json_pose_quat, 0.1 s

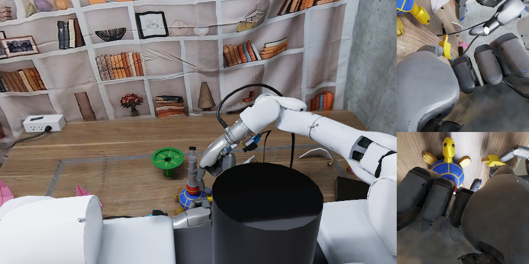R 443 -43 115, -50 -8 -86, -49 -79 35, 24, tips -31 -155 226, -28 -185 226, -7 -148 128, 12 -151 122, 32 -151 116. L 402 -40 68, 82 -48 -30, -33 -84 43, 13, tips -37 157 227, -38 177 228, -12 147 136, 10 150 133, 29 151 125. Camera -204 71 813, 80 -8 -59, -10 -99 0
{"right": {"position": [0.443, -0.043, 0.115], "rotation": [0.117, 0.918, -0.298, -0.232], "gripper": 0.024, "thumb": [-0.031, -0.155, 0.226], "index": [-0.028, -0.185, 0.226], "middle": [-0.007, -0.148, 0.128], "ring": [0.012, -0.151, 0.122], "little": [0.032, -0.151, 0.116]}, "left": {"position": [0.402, -0.040, 0.068], "rotation": [0.282, 0.807, -0.026, 0.518], "gripper": 0.013, "thumb": [-0.037, 0.157, 0.227], "index": [-0.038, 0.177, 0.228], "middle": [-0.012, 0.147, 0.136], "ring": [0.010, 0.150, 0.133], "little": [0.029, 0.151, 0.125]}}

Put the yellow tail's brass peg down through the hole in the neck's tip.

{"right": {"position": [0.442, -0.043, 0.115], "gripper": 0.027, "thumb": [-0.031, -0.156, 0.226], "index": [-0.028, -0.184, 0.226]}, "left": {"rotation": [0.282, 0.808, -0.026, 0.517], "gripper": 0.000, "thumb": [-0.037, 0.156, 0.227]}}
